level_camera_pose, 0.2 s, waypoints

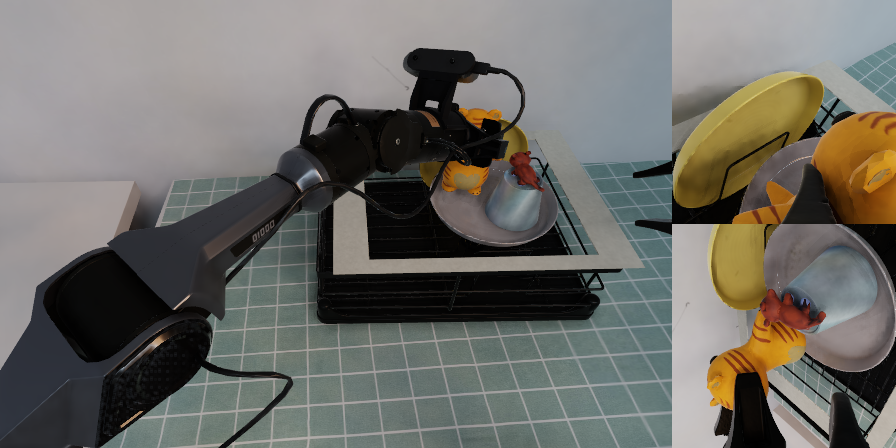R 316 307 300, -42 65 63, 3 70 -71, 43. L 170 328 450, 67 43 60, 72 -19 -67, 55. Camera 577, -3 74 67, 100 4 0
R579577325458565563503570429043 L542582363567543560572481433055

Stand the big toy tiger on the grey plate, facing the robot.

R579577325458566563503570429044 L544587362566546560572482433015
